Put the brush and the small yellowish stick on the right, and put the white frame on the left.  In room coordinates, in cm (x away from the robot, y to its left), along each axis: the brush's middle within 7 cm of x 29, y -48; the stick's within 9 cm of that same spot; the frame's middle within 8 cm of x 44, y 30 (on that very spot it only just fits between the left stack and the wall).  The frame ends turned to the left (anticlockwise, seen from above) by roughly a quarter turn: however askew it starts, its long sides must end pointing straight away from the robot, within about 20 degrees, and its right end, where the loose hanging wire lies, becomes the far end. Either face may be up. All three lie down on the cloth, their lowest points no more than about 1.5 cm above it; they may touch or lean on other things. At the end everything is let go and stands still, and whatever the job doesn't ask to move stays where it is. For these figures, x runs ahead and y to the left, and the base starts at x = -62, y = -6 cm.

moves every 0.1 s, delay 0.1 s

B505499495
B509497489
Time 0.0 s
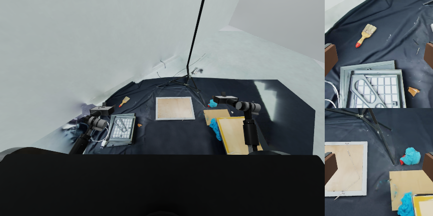C560 R618696395502568573600498499074e621659257 L385709379502567575600499498075e377662239 E500560

B513495484
B516494481
B518493479
B518493478
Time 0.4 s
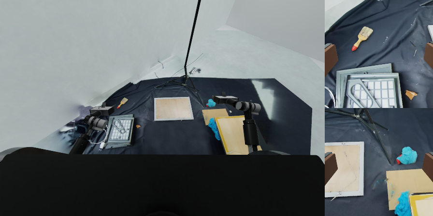C560 R618696395502568573600498499074e621659257 L385709379502567575600499498075e377662238 E500560

B518493478
B518493478
B518493478
B518493478
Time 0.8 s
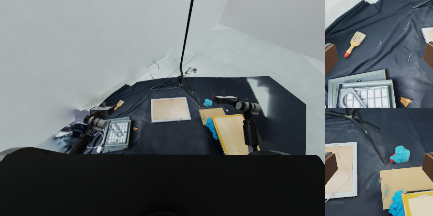C560 R618696395502568573600498499074e621659257 L385709379502567575600499498075e377662238 E500560

B519493478
B519493477
B519493477
B518493477
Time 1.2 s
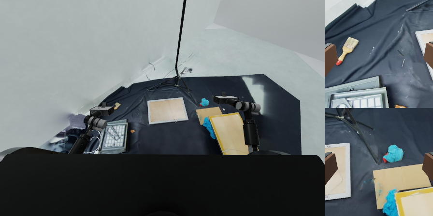C560 R618696395502568573600498499074e621659257 L385709379502567575600499498075e377662238 E500560

B518493478
B518493478
B518493478
B518493478
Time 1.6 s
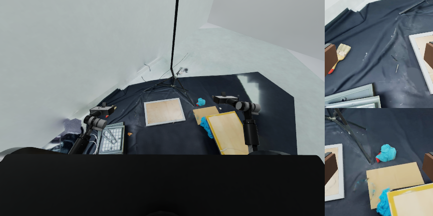C560 R618696395502568573600498499074e621659257 L385709379502567575600499498075e377662238 E500560

B519493478
B519493478
B519493477
B518493477
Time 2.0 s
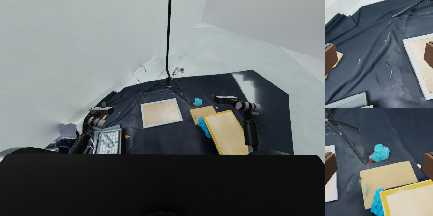C560 R618696395502568573600498499074e621659256 L385709379502567575600499498075e377662238 E500560

B518493477
B518493478
B518493478
B519493478
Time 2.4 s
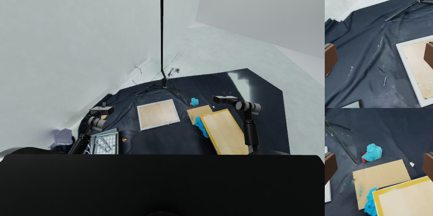C560 R618696395502568573600498499074e621659257 L385709379502567575600499498075e377662238 E500560

B519493478
B519493478
B519493478
B518493478
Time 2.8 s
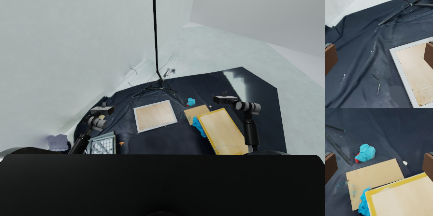C560 R618696395502568573600498499074e621659257 L385709379502567575600499498075e377662238 E500560

B518493478
B518493478
B518493477
B519493477
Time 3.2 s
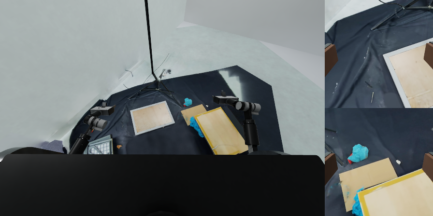C560 R618696395502568573600498499074e621659257 L385709379502567575600499498075e377662238 E500560

B519493477
B519493478
B519493478
B518493478
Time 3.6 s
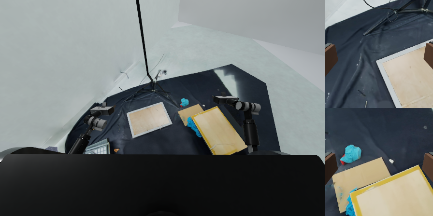C560 R618696395502568573600498499074e621659257 L385709379502567575600499498075e377662238 E500560

B518493478
B518493478
B518493478
B519493478
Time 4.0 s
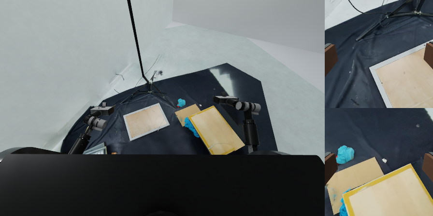C560 R618696395502568573600498499074e621659257 L385709379502567575600499498075e377662238 E500560

B519493477
B519493478
B519493478
B519493477
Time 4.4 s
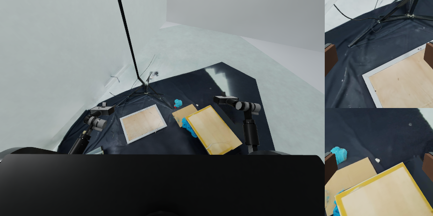C560 R618696395502568573600498499074e621659257 L385709379502567575600499498075e377662238 E500560

B518493477
B518494477
B518494478
B519494478
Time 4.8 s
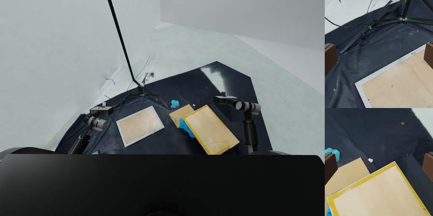C560 R618696395502568573600498499074e621659257 L385709379502567575600499498075e377662238 E500560

B519493478
B519493478
B519493478
B519493478
